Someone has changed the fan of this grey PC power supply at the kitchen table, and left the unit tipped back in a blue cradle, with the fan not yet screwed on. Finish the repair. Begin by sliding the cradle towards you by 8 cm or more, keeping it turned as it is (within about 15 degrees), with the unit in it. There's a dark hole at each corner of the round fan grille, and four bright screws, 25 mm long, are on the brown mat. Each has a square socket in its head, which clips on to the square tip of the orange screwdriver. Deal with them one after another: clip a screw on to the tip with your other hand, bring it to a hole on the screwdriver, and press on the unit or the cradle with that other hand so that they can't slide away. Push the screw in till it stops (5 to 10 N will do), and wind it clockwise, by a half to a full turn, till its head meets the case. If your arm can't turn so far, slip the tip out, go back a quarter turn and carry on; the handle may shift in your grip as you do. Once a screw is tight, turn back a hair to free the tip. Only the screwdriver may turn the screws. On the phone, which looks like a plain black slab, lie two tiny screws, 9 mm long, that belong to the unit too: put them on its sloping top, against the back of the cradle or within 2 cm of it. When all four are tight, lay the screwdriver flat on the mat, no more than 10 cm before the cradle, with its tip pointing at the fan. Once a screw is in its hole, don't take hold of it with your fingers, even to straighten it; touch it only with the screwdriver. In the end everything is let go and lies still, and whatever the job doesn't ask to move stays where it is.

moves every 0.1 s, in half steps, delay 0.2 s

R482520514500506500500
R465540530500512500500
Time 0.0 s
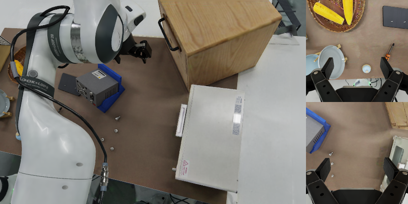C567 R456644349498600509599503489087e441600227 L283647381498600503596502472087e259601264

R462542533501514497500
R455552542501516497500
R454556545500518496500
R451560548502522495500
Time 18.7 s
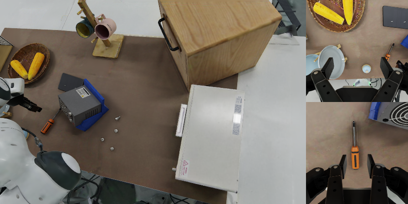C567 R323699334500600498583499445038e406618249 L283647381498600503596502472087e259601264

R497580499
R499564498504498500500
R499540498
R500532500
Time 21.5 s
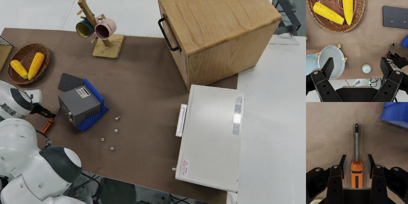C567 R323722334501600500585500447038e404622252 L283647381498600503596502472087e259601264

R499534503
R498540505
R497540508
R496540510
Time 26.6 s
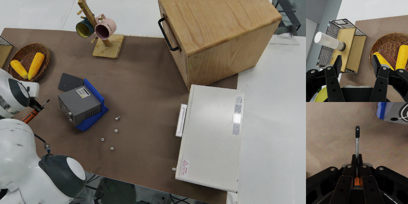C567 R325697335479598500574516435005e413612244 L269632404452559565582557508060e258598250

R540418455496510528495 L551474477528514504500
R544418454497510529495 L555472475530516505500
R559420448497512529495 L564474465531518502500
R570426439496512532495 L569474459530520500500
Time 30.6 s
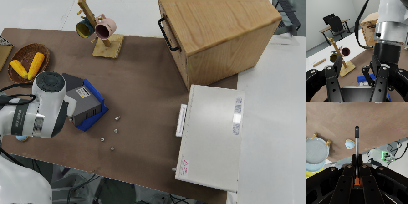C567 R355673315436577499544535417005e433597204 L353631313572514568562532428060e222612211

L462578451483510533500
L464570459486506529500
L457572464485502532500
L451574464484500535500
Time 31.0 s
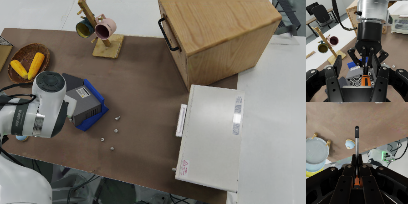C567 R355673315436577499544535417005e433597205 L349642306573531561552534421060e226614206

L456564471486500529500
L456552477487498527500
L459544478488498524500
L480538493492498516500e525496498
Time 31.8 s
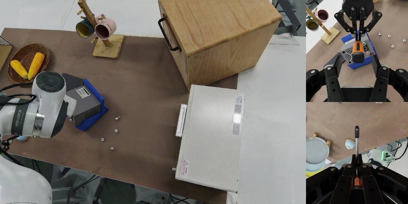C567 R355673315436577499544535417005e433597205 L340658302563552558544537418060e239615197

L535522518
L535516516
L532512515
L531510511
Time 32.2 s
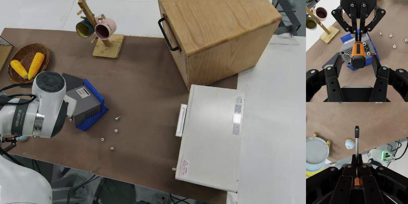C567 R355673315436577499544535417005e433597205 L343661306563552558545536418060e239612201

L528510510
L528508510
L528508510
L528508510
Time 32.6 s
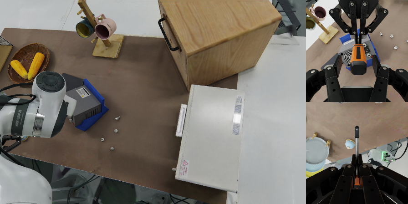C567 R355673315436577499544535417005e433597205 L345663308562553558545536418060e240609205

L522504506
L519502503
L515498500
L513496501
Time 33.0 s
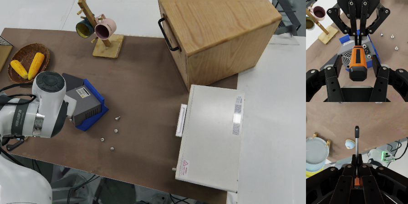C567 R355673315436577499544535417005e433597205 L347665309562553557545536418060e241608207

L513496499
L513496499
L511498500
L508500499
L504500500
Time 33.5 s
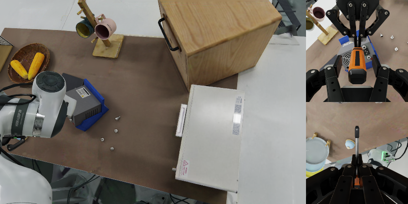C567 R355673315436577499544535417005e433597205 L348664309563553557544536418060e241608208

hold
hold
hold
hold
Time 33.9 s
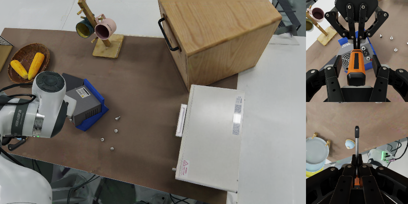C567 R355673315436577499544535417005e433597205 L349664309563553557544536418060e241607209

hold
L497500499500500500460
L497500499500500500460
L497500499500500500460
L497500499500500500460
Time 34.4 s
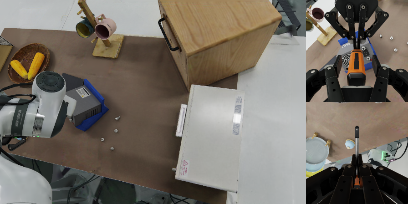C567 R355673315436577499544535417005e433597205 L349664309563553557544536418045e241607209

L497500499500500500470
L499500498500500500475
L499500498500500500475
L499500498500500500475
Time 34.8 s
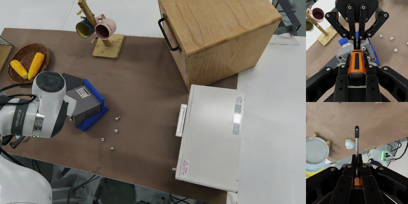C567 R355673315436577499544535417005e433597205 L349664309563553557544536418025e241607209

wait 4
R502500499502500499526
R502500499502500499526
R502500499502500499526
R501502497500498500513
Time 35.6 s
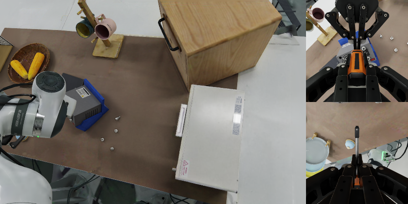C567 R354673316436577499544536417017e433597205 L349664309563553557544536418025e241607209

R503502497
R503502497
R503502497
R503502497
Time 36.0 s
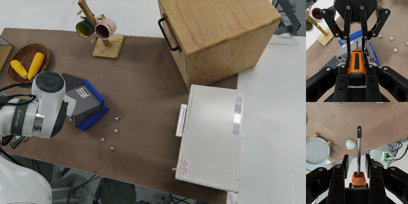C567 R354673316436577500544536417031e433597204 L349664309563553557544536418025e241607209

R503502497
R503502497
R503502497
R520484496
R537464496
R555482482501498493500
R564506467502498484500
R562530457502500480500
R563554454502500478500
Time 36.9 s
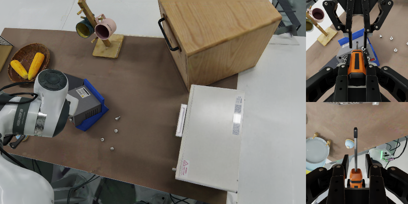C567 R359671315437577499544535417031e434597202 L349664309563553557544536418025e241607208

R564566456501502476500
R567572464502502473500
R574572485503504471500
R577570503505504470500
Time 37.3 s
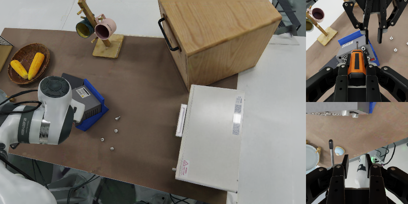C567 R368679308446584497550529418031e435597197 L349664309563553557544536418025e241607208

R579566517505506470500
R578562531504506472500
R576558542502506473500 L501498502
R573558552502504473500 L501498502
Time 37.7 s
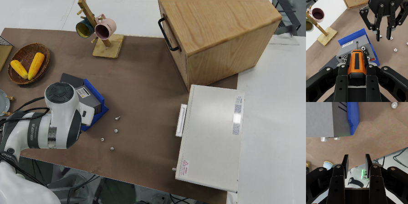C567 R380689307458591498553523418031e435597197 L349664309563553557544536418025e241607208

R549544545501504480500 L501498502
R546542548501504480500 L501498502
R551542555502502480500 L501498502
R560546562503502477500 L501498502
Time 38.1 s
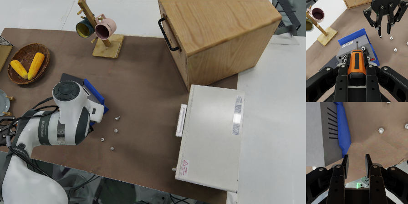C567 R390696311467594498554518418031e434597201 L349664309563553557544536418025e241607208

R544536553501502482500
R544538555501504482500
R550540559501504480500 L503498501
R559546564502502478500 L503498501
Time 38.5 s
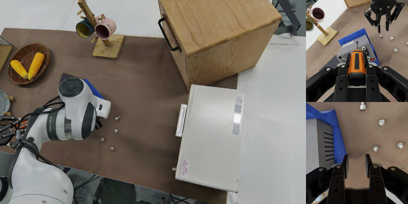C567 R398701316475597499556513418031e434597205 L349664309563553557544536418025e241607208

R542536554502502484500 L503498501
R539542553502502484500 L503498501
R536544550501502482500 L502498499
R538546549501502482500
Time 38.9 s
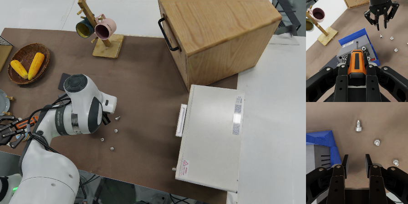C567 R407708322485599499557508418031e434597213 L349664309563552557545536418025e241607208

R532542547502502484500
R524534542501502487500
R513530536502502488500
R503528529503502490500
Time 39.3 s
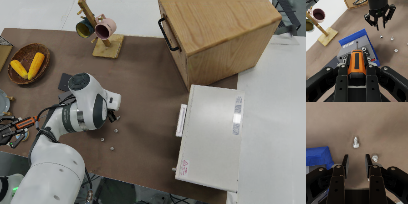C567 R413714325493600499557503418031e434598218 L349664309563552557544536418025e241607208

R500526526503502492500
R498524522504502494500
R498524520504502494500
R497524519504502494500
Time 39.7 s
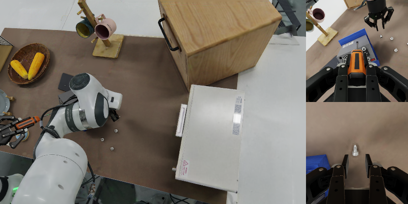C567 R414718327497600499557501418031e434599222 L349664309563553557544536418025e241607208

R496524517502502495500
R495522515
R495516515
R496510517
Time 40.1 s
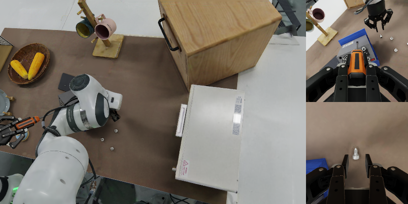C567 R414720327499600499557500418031e434599223 L349664309563553557544536418025e241607208

R496506517
R496504517
R496504512
R498504512
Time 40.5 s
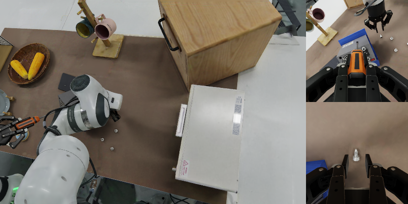C567 R414721328499600499556500417031e434600225 L349664309563553557544536418025e241607208

R501502508
R502500506
hold
hold
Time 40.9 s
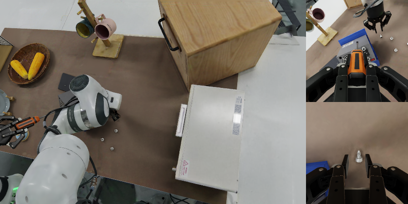C567 R413722329499600500556500417031e434600225 L349664309563553557544536418025e241607208

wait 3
R496512491
R491526484
R492526486
R492532482
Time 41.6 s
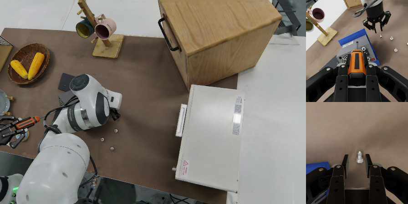C567 R413722329499600500556500417031e434600226 L349664309563553557544536418025e241607208

R492532482
R494530481
R495522483
R497520488
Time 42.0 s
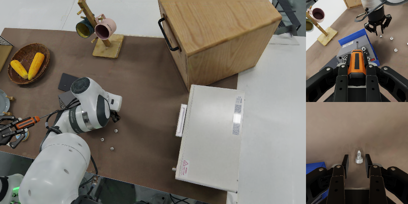C567 R412726327499600499556500417031e434600227 L349664309563553557544536418025e241607208

R498520490
R499518492
R499520492
R497522493
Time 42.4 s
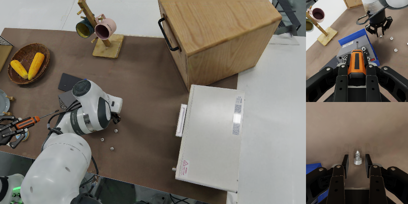C567 R412729327499600499556500417031e434601228 L349664309563553557544536418025e241607208

R497520493
R497516493
R499510492
R500506494
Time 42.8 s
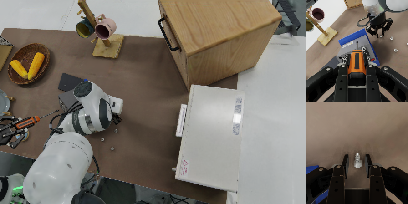C567 R411731327499600499556500417031e434601230 L349664309563553557544536418025e241607208

R500504494
R500502494
R500500494
R500498496
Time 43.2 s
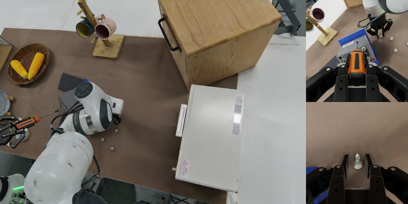C567 R411732326499600500556500417031e434601230 L349664309563553557544536418025e241607208

R500498496
R502498495
R502498495
R502498495
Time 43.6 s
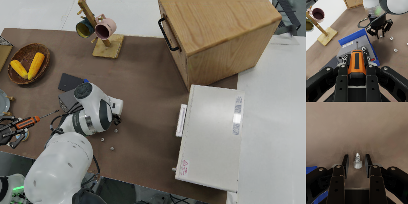C567 R411732326499600500556500417031e434601230 L349664309563553557544536418025e241607208

R500498496
hold
hold
hold
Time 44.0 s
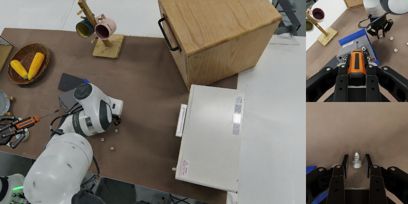C567 R411732326500600500556500417031e433601229 L349664309563553557544536418025e241607208

hold
hold
R501498502499500498469
R501498502499500498469
R501500502499500498470
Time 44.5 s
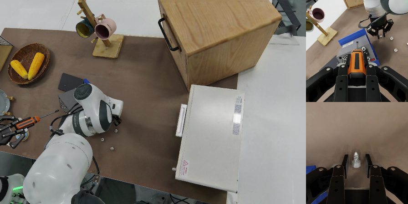C567 R411732326500600500556500417030e433601229 L349664309563553557544536418025e241607208

R500502500499498498486
R500502500500498500486
R500502500500500500486
hold
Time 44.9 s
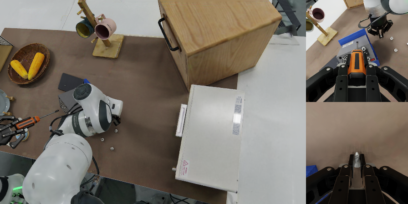C567 R411732326500600500556500417013e433601228 L349664309563553557544536418025e241607208

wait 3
R500476500
R500452500
R482414492499500509490
R463382485499500520490
R439362473501498534490
R423356465500496543490
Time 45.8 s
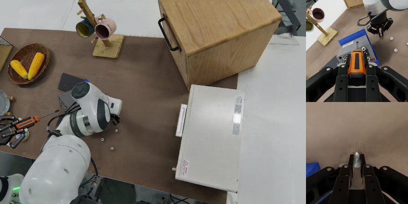C567 R410725325498600500555501416013e433600224 L349664309563553557544536418025e241607208

R416358459501494545490
R416362459502494547490
R413368467501494549490
R410374474502494553490
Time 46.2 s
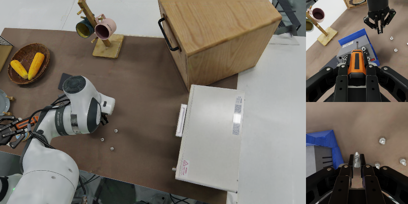C567 R399705320478598499553511416013e433597211 L349664309563553557544536418025e241607208

R408396497503494550490
R410418518502494547490
R424442525503494538490
R429464542501494534490
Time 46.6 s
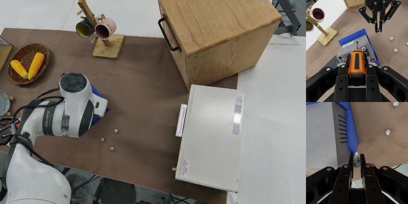C567 R386689317456590500549523416013e434597204 L349664309563553557544536418025e241607208

R433480553501494530490
R437490558501494528490
R444494560502494525490
R450492553502496521490
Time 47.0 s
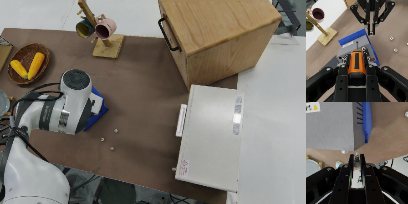C567 R378685320445584499546530416013e434597207 L349664309563553557544536418025e241607208

R455488544503496518490
R461486536504496516490
R463484530503496514490
R470486527503498512490
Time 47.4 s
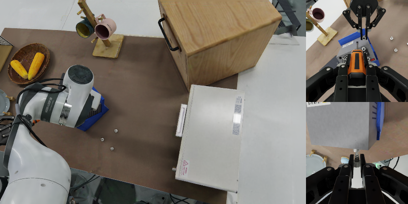C567 R373686324440580498545532416013e434597213 L349664309563553557544536418025e241607208

R471482518505498511490
R470478510504498509490
R474480511504498509490
R480482510503498507490
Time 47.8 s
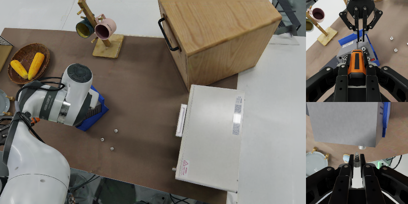C567 R370685325438579498545533417013e433598214 L349664309563553557544536418025e241607208

R486484512503500507490
R487486512503500507490
R487486512503500507490
R487486512503500507490
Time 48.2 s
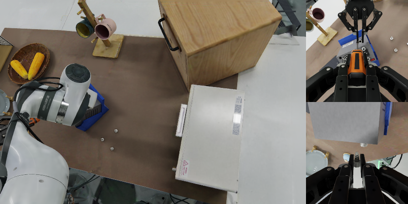C567 R369684325438579498545533417013e433598214 L349664309563553557544536418025e241607208

R489488511504498505490
R493494509
R496498506
R500502504
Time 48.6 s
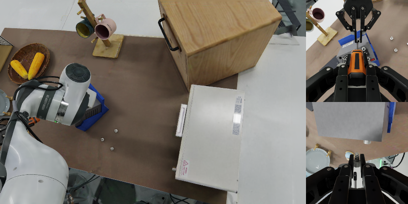C567 R368682325436577499544535417013e433598214 L349664309563553557544536418025e241607208

R502504506
R502504506
R502504504
hold
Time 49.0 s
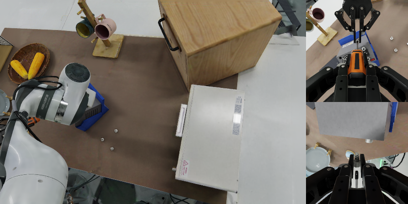C567 R367682326436577499544536418013e433598214 L349664309563553557544536418025e241607208

hold
hold
hold
R499496498
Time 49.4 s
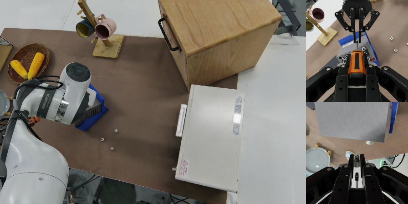C567 R367682326436577498545536418013e433598215 L349664309563553557544536418025e241607208

R498494496
R498492494
R497490493
R499492492
R501494491
R501494491
R501494493
